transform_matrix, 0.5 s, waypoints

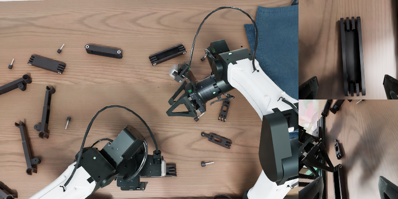R 279 -32 148, -26 84 -48, 74 -15 -66, 58. L 121 50 74, 2 -45 -89, -100 2 -3, 73. Camera 30 19 907, 34 1 -94, -2 -100 -2
right matrix: 0.627 0.735 -0.259 0.279 0.523 -0.150 0.839 -0.032 0.578 -0.661 -0.478 0.148; gripper: 0.058
left matrix: -0.030 -0.999 0.020 0.121 -0.893 0.017 -0.450 0.050 0.450 -0.031 -0.893 0.074; gripper: 0.073

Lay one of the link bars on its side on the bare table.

right matrix: 0.656 0.698 -0.286 0.263 0.498 -0.117 0.859 -0.018 0.566 -0.706 -0.425 0.140; gripper: 0.057
left matrix: 0.005 -1.000 0.018 0.120 -0.932 -0.011 -0.363 0.057 0.363 -0.015 -0.932 0.070
